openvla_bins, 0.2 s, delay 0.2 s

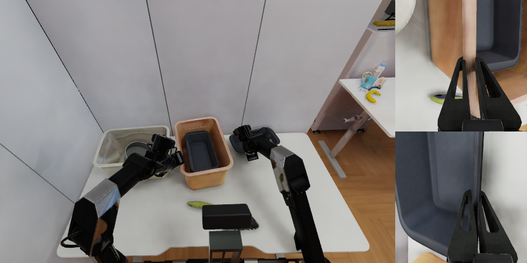R 270 96 957, 28 17 95, 23 94 -24, 7. L -73 127 763, 39 12 92, 83 -48 -29, 12. Camera 815, -3 -69 -72

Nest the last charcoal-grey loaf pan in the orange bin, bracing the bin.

132 129 126 127 132 117 12 128 128 128 128 128 128 0
